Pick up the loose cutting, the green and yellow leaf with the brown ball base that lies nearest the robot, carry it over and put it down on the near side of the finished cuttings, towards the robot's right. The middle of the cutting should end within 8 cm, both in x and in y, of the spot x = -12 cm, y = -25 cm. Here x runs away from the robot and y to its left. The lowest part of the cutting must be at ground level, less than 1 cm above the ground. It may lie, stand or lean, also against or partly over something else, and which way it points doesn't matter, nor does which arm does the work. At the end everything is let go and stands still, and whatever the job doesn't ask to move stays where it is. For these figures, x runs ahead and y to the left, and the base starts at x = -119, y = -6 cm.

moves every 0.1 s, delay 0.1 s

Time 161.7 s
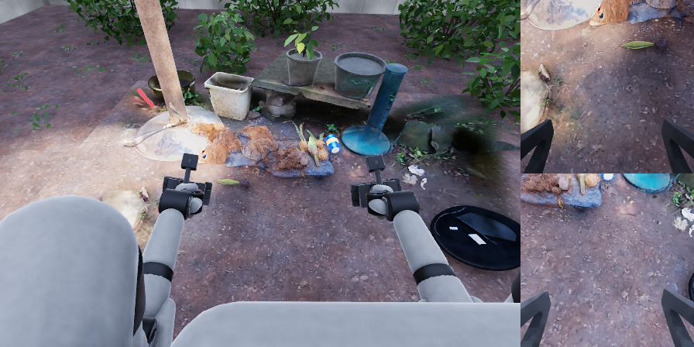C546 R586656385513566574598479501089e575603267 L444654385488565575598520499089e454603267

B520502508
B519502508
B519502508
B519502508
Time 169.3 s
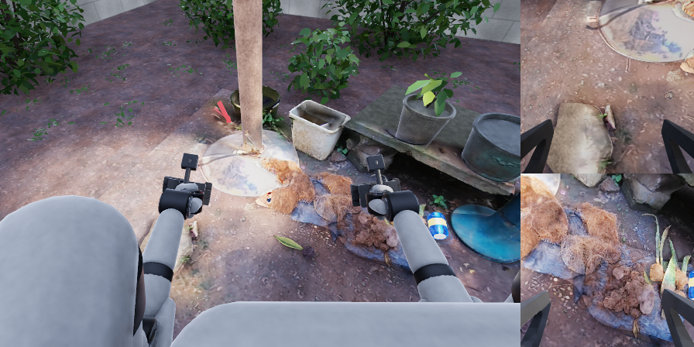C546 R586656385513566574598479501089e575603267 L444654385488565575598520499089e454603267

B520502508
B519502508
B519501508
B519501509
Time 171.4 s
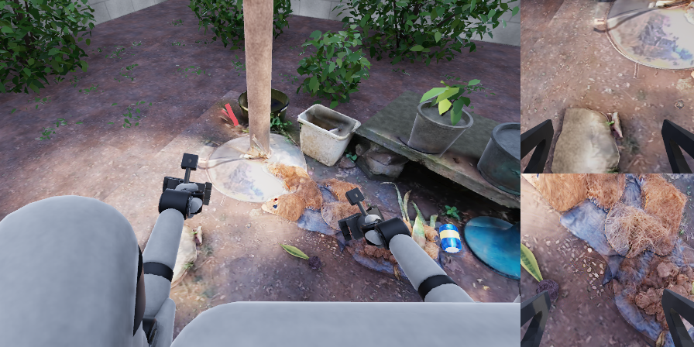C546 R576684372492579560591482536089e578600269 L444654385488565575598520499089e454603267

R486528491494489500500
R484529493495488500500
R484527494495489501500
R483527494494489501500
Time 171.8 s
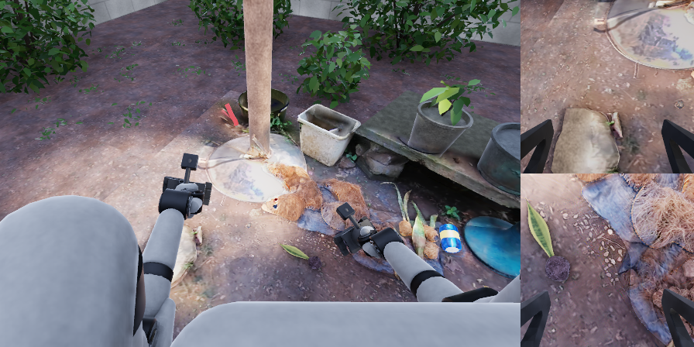C546 R572698367484585551584485552089e575598276 L444654385488565575598520499089e454603267

R484527497494489501500
R473525498494489502500
R470530500496489503500 L500502500
R482537492495489500500 L499507498
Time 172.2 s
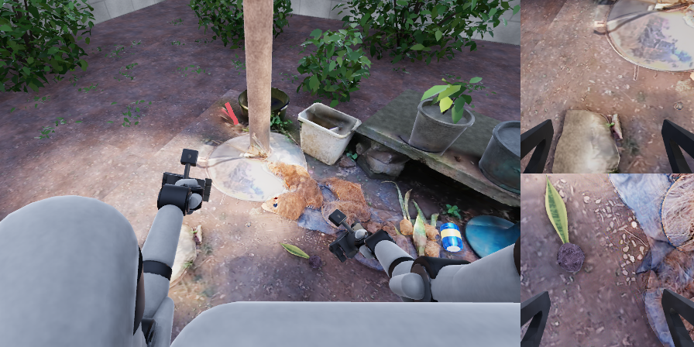C546 R567704365478588541575489565089e566595286 L445650386488564576598520499089e454602267

R492530493496494501500 L499506498
R490528496496494502500
R489526498496493501500 L499497500
R493519501497495500500 L499495501
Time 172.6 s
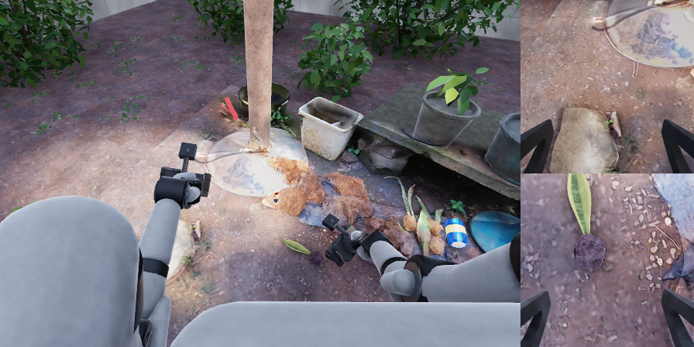C546 R563706361474591532568494573089e563595286 L445644385488565575598520498089e452602267

R494518503498495500500 L500498500
R494517503497494500500 L500495500
R495518502497494500500 L499493501
R497515500498496500500 L500498500
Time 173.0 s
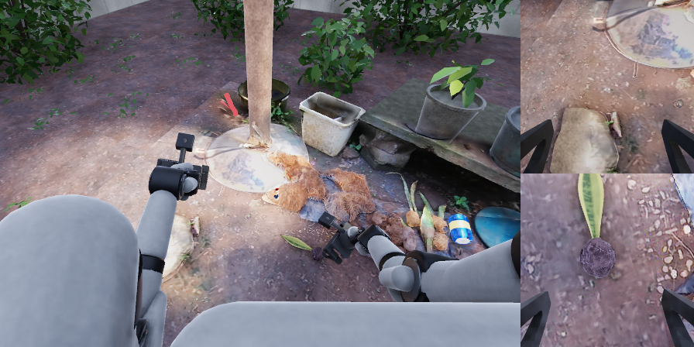C546 R560705362471592527562496578089e563594287 L445636385488565575598520499089e451601267

R497513500498497500500e495514502
R497511500498497500500e495512503 L501496499
R495510502 L500494500
R492508504499497501500 L499497500
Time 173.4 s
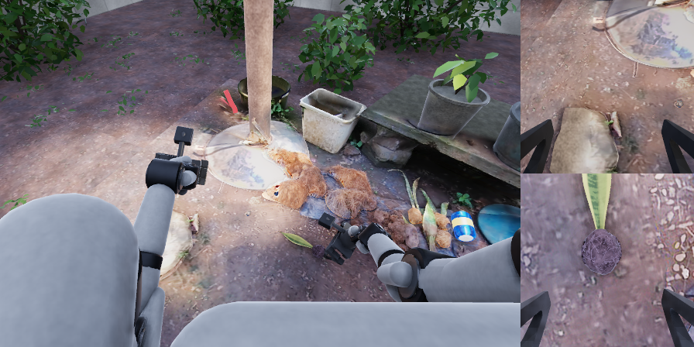C546 R561705361471593523560498580089e562594288 L445631385488565575598520499089e450601267

R495508504499497500500
R496508504499497500500
R497507501
R498504500
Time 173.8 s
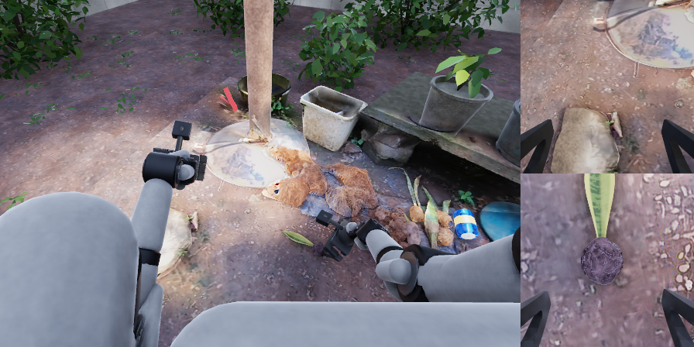C546 R559703362470593522557499582089e562593289 L445627385488565575598520499089e450600268

R498501500
R498500501 L500498500
R500500502
R500499503
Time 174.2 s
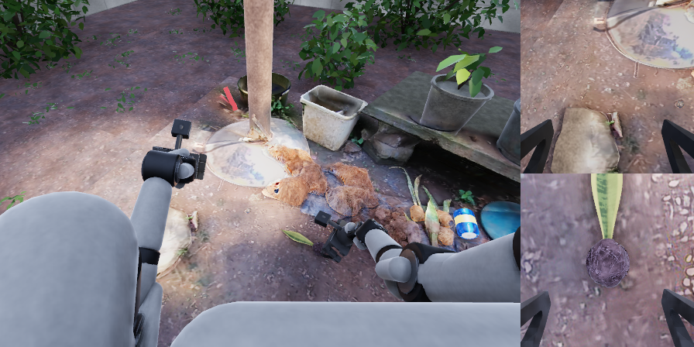C546 R558703361470593520556500583089e562592289 L444627385488565575598520499089e450600268

hold
R500502499
R500502498
R500502499
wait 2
R495510501499500500495
R490518501499500500495
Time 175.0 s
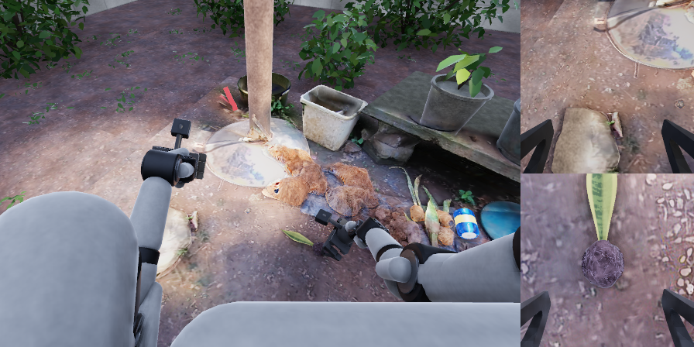C546 R558703362470593521556500583088e561593289 L444626385488565575598520499089e449601268

R487527504500500500489 L500502501
R488529504501500499492 L501506499
R493524504500500500495 L501504500
R495523503
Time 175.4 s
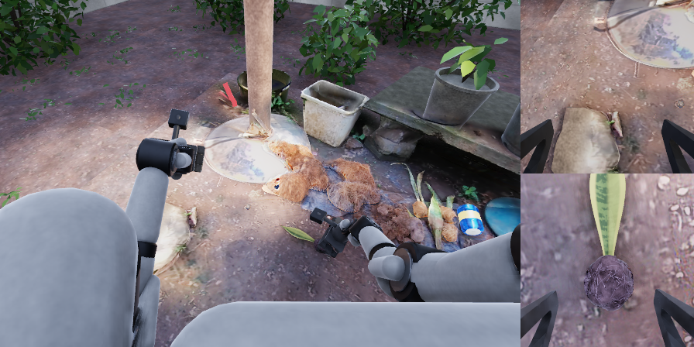C546 R554702363469593521556500583076e559592290 L445619385488565575598520499089e449599270

R496522505 L500498499
R496520505 L500496500
R496516506 L500498500
R498509504500499499494
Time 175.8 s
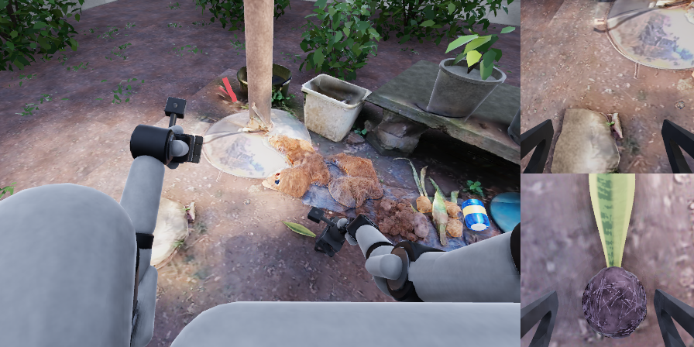C546 R552702364469593521557501582076e558592290 L444612385488565575598520499089e448597272

R500504503500499499494 L500496499
R500500503500500499488 L500495499
R500499502500500499488 L500495500
R500499502500499499488 L500497500
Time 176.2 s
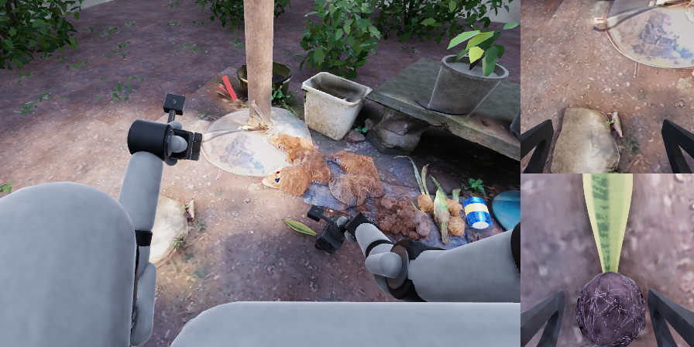C546 R552701365469593520557501582063e558592290 L444609385488565575598520499089e448597273

R500499503501500500488e497502498
R502499503501500500488e497504497
R503502500500500499488e496502499
R501505495499500500488e495501500
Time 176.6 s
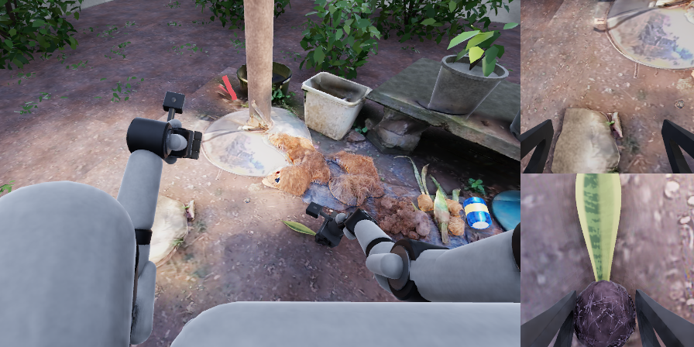C546 R551699367469593521556499583044e558592291 L444608385488565575598520499089e448597273

R498503497500500500488
R499503498500500500488e495501500
R498503497500500501488e494501500
R499502498500500500494e494500501
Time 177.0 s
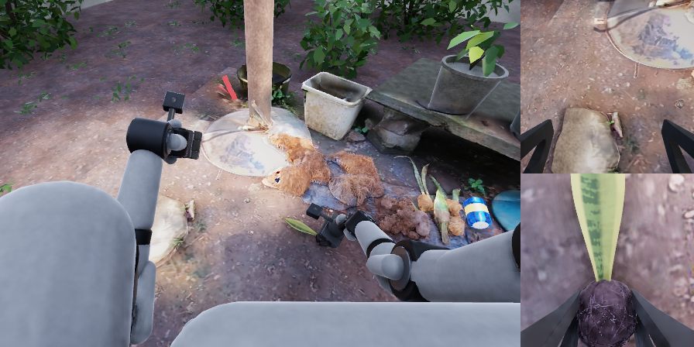C546 R551700366469593521556500583038e559592290 L444608385488565575598520499089e448597273

R500502498500500500494e493501501
R501495499499500500494e492493501
R501488499499500500504e491487501
R519484500500502497500e485511474 Le502490495
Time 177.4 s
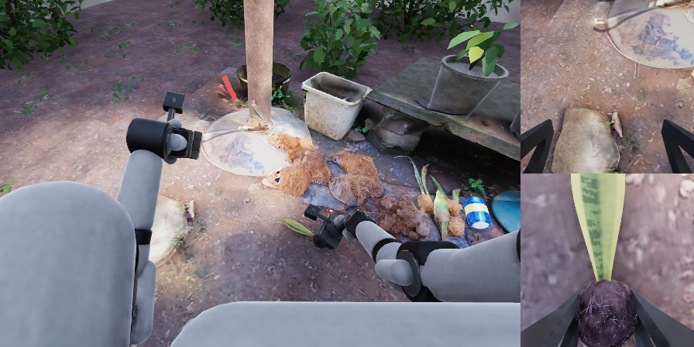C546 R549700365468593520555501583038e561592289 L444608385488565575598520499089e448597273

R511477502501501498500e478524459
R493474493
R488475488499498504500
R510473490 L501503500
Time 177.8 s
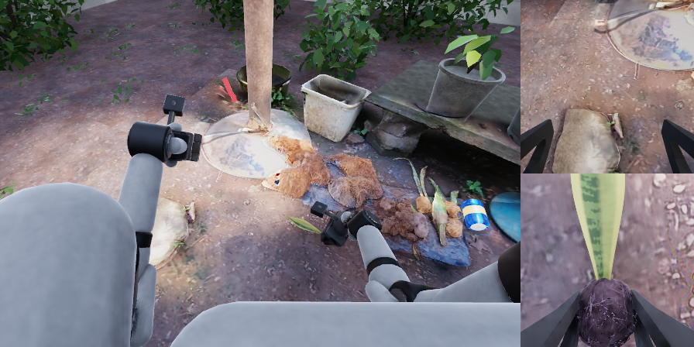C546 R554695364471593520556500583038e557601277 L444610385488565575598520499089e448598272

R513483495 L501503500
R501492499 L502502500
R492496502
R491496503
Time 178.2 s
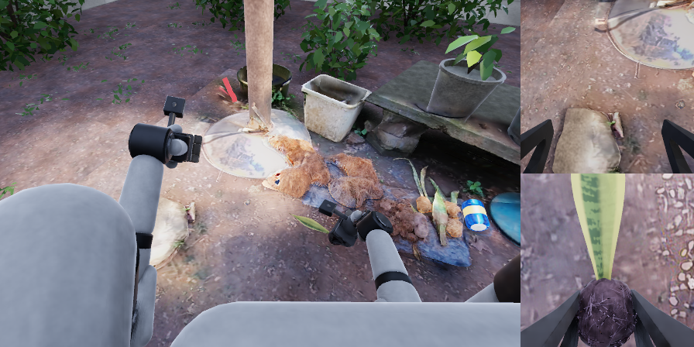C546 R560690362472594521557499582038e558605270 L444611385487565575598520499089e448598272

R492494504
R492494505
R495496503
R498497502
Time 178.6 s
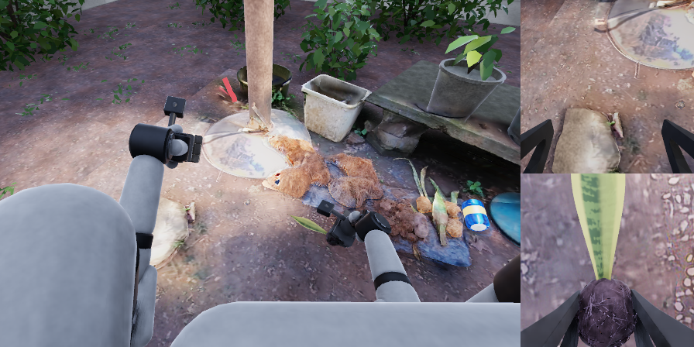C546 R558690362470593520557500582038e558605270 L444611385488565575598520499089e448598272

R498496502
R499497502
R499497502
R500498501
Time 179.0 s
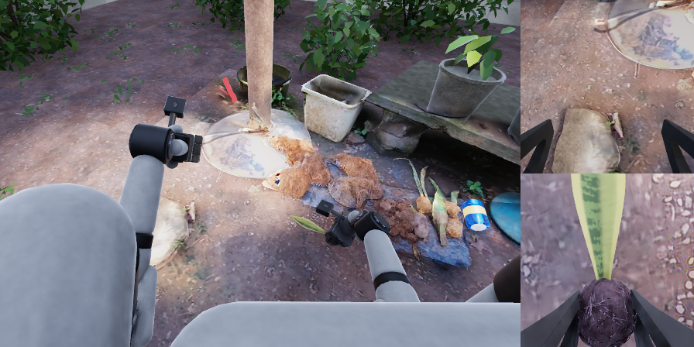C546 R557690362470593520557500582038e558605270 L444611385488565575598520499089e448598272

hold
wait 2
R511498494500502500500
R523496489500504500500
R534497483500507500500
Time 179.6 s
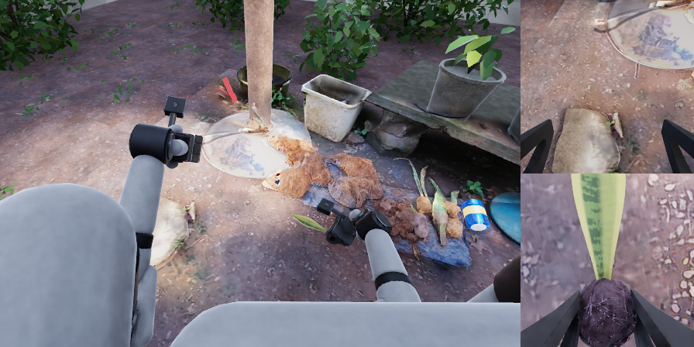C546 R559688362470593522557499582038e559606269 L444611385488565575598520499089e448598272

R538502476498508500500
R534502476498507500500
R532500480499507500500
R533498481500507500500
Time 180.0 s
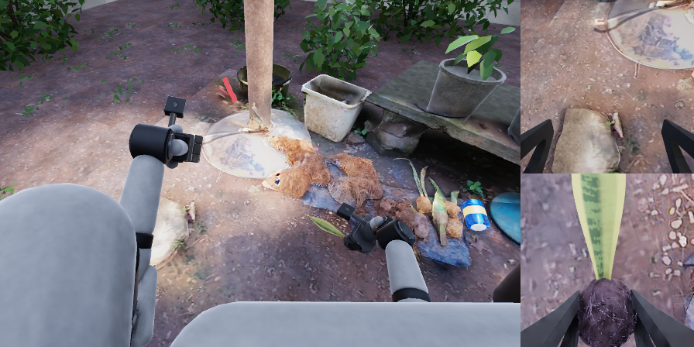C546 R572687356472593524565500576038e561608262 L444611385488565575598520499089e448598272

R533499480499507500500
R533500479499507499500
R533500480499507500500
R533499480499507500500e512500486
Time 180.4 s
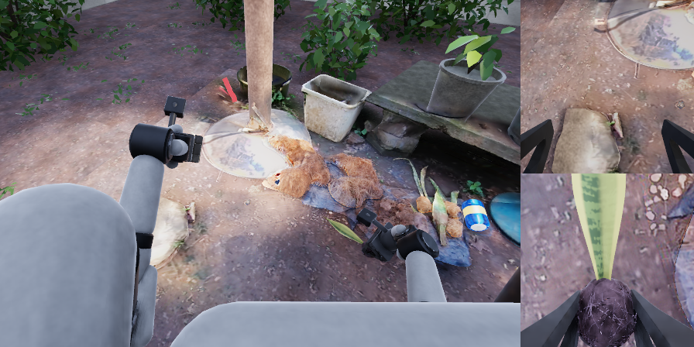C546 R585686349474593527572500570038e564609257 L444611385488565575598520499089e448598272

R534499480499507500500e513499486
R535499480500507499500
R536499480500507499500
R534500480500507499500
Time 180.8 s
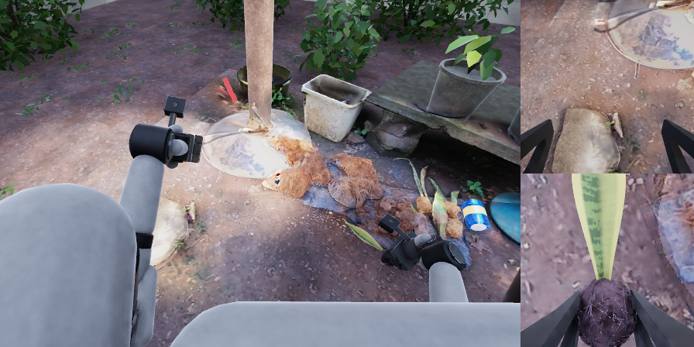C546 R598686342477593529579500562038e568609253 L444611385488565575598520499089e448598272

R533500481500506499500
R533500481499506500500
R533501480499507500500
R533502480499507500500
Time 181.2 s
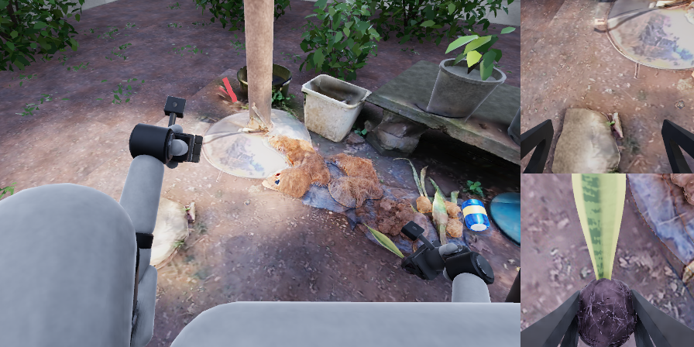C546 R611685336480593531584500554038e570608251 L444611385488565575598520499089e448598272

R533501482500506499500
R534502482500506499500
R535501482500507499500
R535500484500507499500
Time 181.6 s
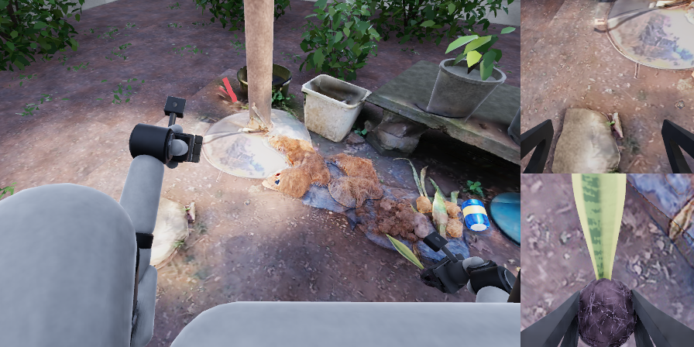C546 R623687328481593532588502547038e574607250 L444611385488565575598520499089e448598272

R536500486501507499500
R536501486501507499500
R536502485501507498500
R536504486501506498500e521488505
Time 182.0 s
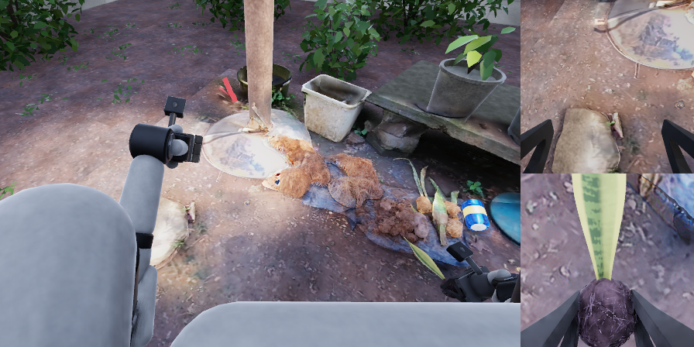C546 R636689321484593533593502538038e579605252 L444611385488565575598520499089e448598272

R536507486501506498500e525485510
R537507485500506498500
R530511490500503498500
R525512494
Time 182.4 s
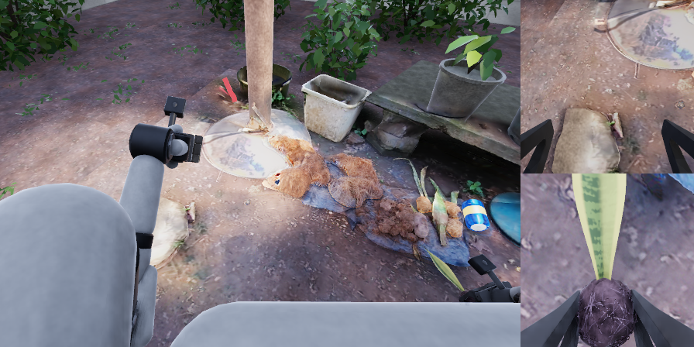C546 R648694314487593534595502530038e588600256 L444611385488565575598520499089e448598272

R522509497
R517508500
R509514498 L499502500
R504516497 L499500499
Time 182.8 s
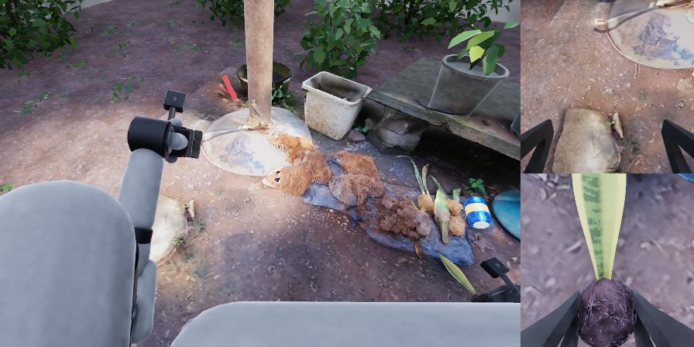C546 R654694312488593534595501530038e594594261 L445608385487565575598521499089e448597274

R505514500 L499498500
R505512501 L500497501
R505510501
R506504501
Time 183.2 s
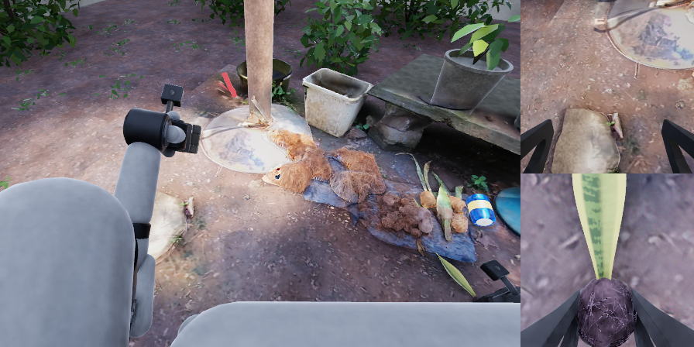C546 R654695311487593533595502530038e596592263 L444604385488565575598520499089e447596275

R507502503 L500497500
R505505502
R503509501
R503507500
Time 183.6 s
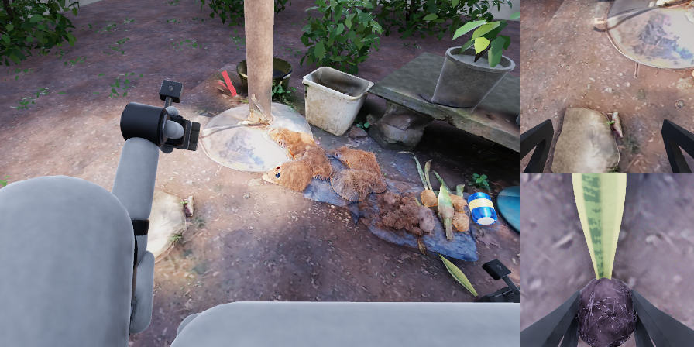C546 R655694312488593534595502530038e597590264 L444601385488565575598520499089e447595276

R502504500
R501503498
R500503498e503499501
R500504496e504497501
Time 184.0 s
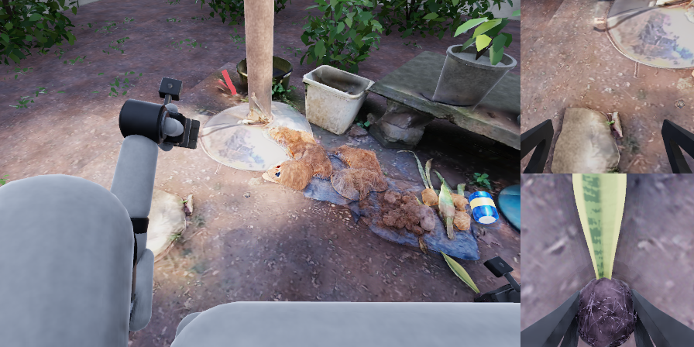C546 R656693313489593535595500530038e597591264 L444600385488565575598520499089e447595276

R499504497e504498499
R499503499
hold
R500502499
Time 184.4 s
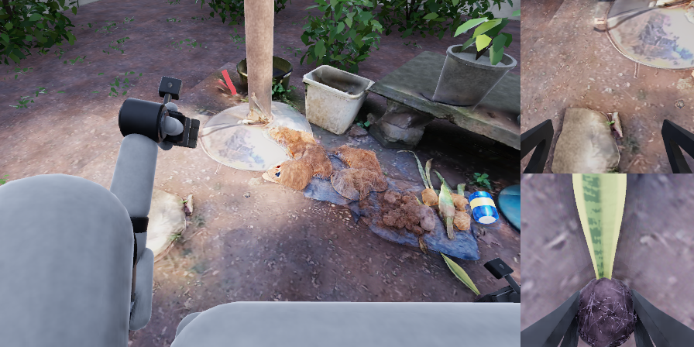C546 R656693313489593535595500530038e597590265 L444600385488565575598520499089e447595277

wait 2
R500502499
R500502499
hold
R500501500500500500533
R500501500500500500533
R500501500500500500523
R501500500500500500505
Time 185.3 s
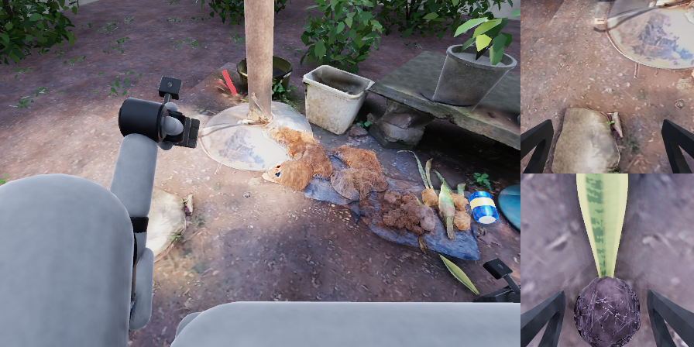C546 R656693313489593535595500530067e597590265 L444600385488565575598520499089e447595277

hold
hold
hold
R501494498500500500512
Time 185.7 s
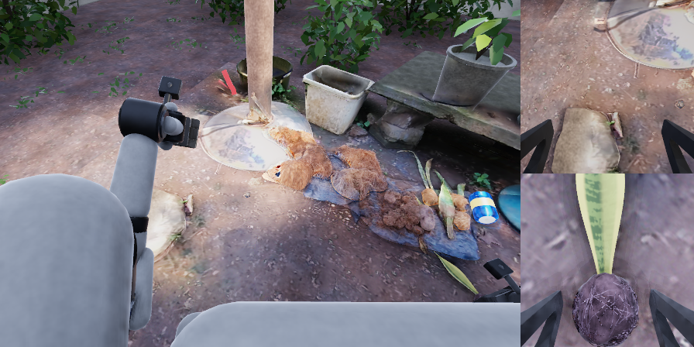C546 R656693312489593535595500530069e596591264 L444600385488565575598520499089e447595277

R501486497500500500512
R497475493500500501516
R492470489499500502511
R496464486499500502506
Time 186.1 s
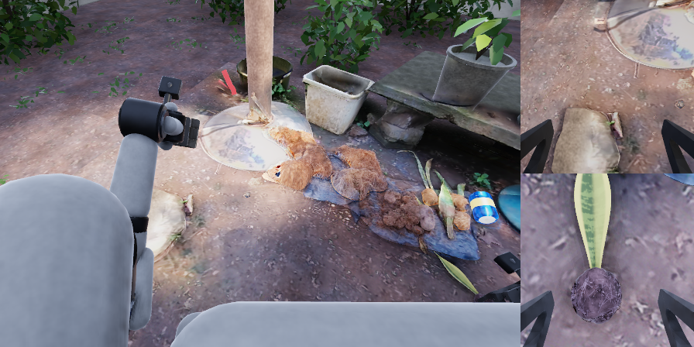C546 R658683313490593536595498530086e588599258 L444600385488565575598520499089e447595277

R498461487
R500466490
R500474492
R497491495e500503487
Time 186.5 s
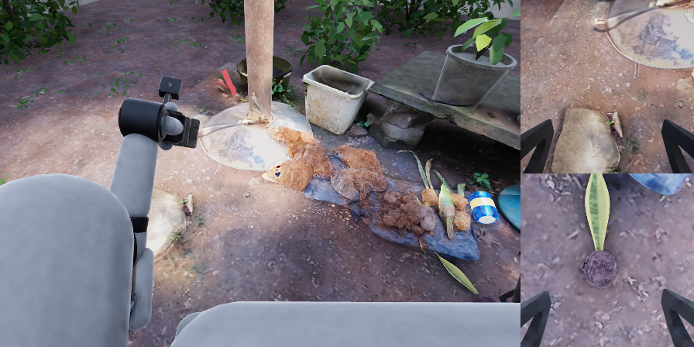C546 R659667309490593536595498531089e582603252 L444600385488565575598520499089e447595277

R497501495e502502489
R498503497
hold
hold
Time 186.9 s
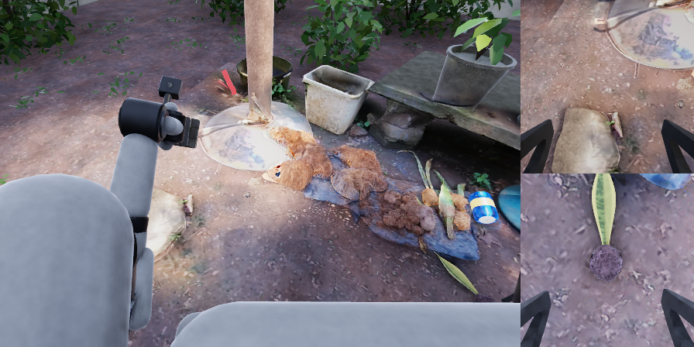C546 R658666307489593535595500530089e582604249 L444600385488565575598520499089e447595277

hold
hold
hold
hold
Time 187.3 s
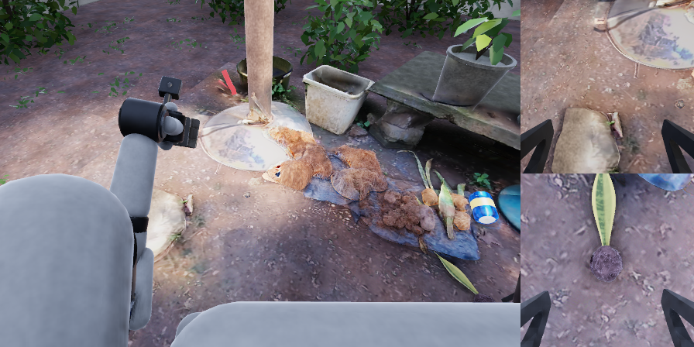C546 R658666307488593535595501530089e582604249 L444600385488565575598520499089e447595277

hold
hold
hold
hold
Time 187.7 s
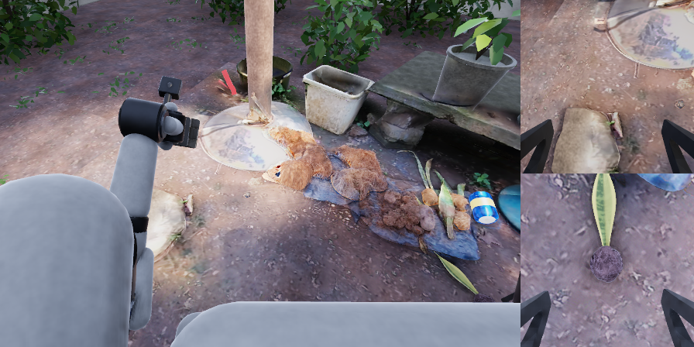C546 R658666307488593535595501530089e582604249 L444600385488565575598520499089e447595277

hold
hold
hold
hold
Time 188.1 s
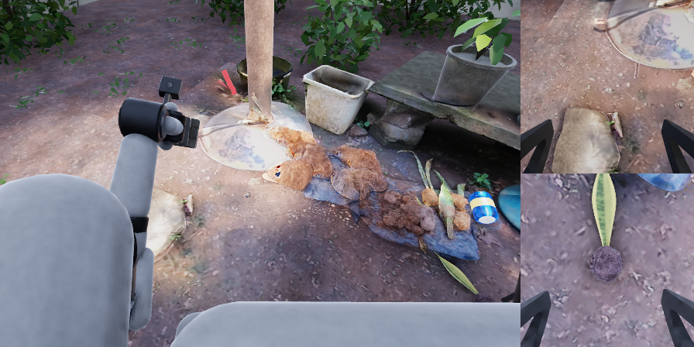C546 R658666307488593535595501530089e582604249 L444600385488565575598520499089e447595277

hold
hold
hold
hold
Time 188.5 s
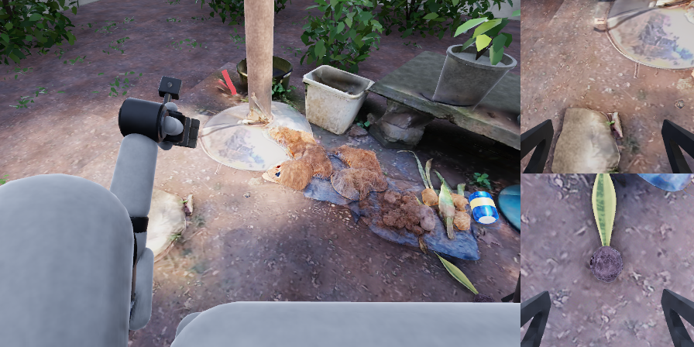C546 R658666307488593535595501530089e582604249 L444600385488565575598520499089e447595277

done
